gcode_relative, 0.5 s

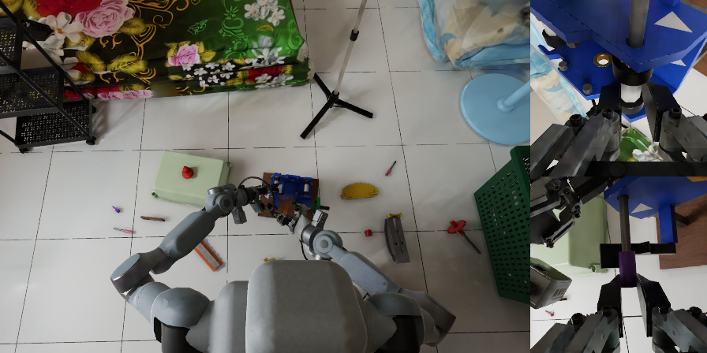R 366 16 168, 50 59 -64, -9 -70 -71, 14. L 480 6 167, 42 -67 -60, 9 69 -71, 17. Camera 59 51 1515, 32 0 -95, 0 -100 0

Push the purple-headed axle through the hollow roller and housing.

T1 G91 G1 X17.8 Y-2.7 Z0.0 A0.6 B-0.3 C0.0 S0.0
T2 G91 G1 X0.0 Y0.0 Z0.0 A0.0 B0.0 C0.0 S1.6
